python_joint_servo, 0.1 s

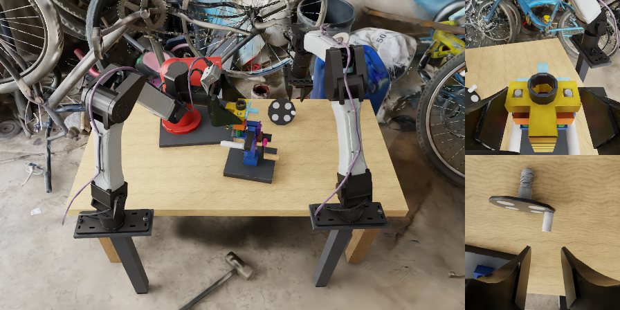R joints 11 131 114 -61 0 10, 451 -239 522, 20 3 -98, 2 -100 -3, 38. L joints -34 107 52 62 70 -6, 258 -35 646, -24 -97 4, -97 24 0, 86. Camera -578 26 1402, 66 -3 -75, -4 -100 0
right.servo_j([0.188, 2.281, 1.989, -1.072, 0.007, 0.169])
right.gripper.move(0.038)
left.servo_j([-0.590, 1.869, 0.900, 1.076, 1.225, -0.099])
left.gripper.move(0.086)

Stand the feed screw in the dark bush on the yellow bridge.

right.servo_j([0.195, 2.282, 1.963, -1.051, 0.036, 0.187])
left.gripper.move(0.087)
